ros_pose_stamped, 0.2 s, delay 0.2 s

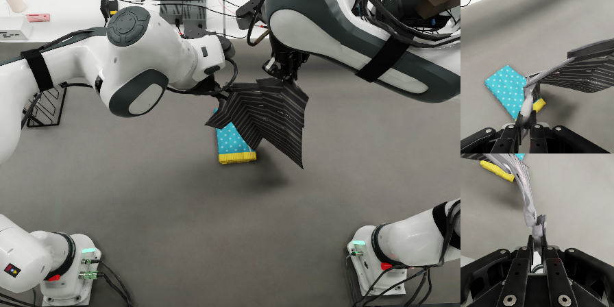R 348 -166 520, -4 -24 -97, 55 -81 18, 11. L 365 4 429, 26 -37 -89, -58 -80 16, 11. Camera -66 -7 1043, 39 -2 -92, -3 -100 1
right_pose: {position: {x: 0.3480, y: -0.1661, z: 0.5195}, orientation: {x: 0.950, y: 0.285, z: -0.053, w: 0.111}}
right_gripper: {position: 0.0113}
left_pose: {position: {x: 0.3651, y: 0.0039, z: 0.4293}, orientation: {x: 0.930, y: -0.285, z: 0.185, w: 0.142}}
left_gripper: {position: 0.0114}

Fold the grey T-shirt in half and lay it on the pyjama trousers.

right_pose: {position: {x: 0.3402, y: -0.1527, z: 0.5063}, orientation: {x: 0.991, y: 0.128, z: -0.024, w: 0.024}}
right_gripper: {position: 0.0004}
left_pose: {position: {x: 0.3345, y: 0.0183, z: 0.4726}, orientation: {x: 0.966, y: -0.234, z: 0.056, w: 0.097}}
left_gripper: {position: 0.0001}
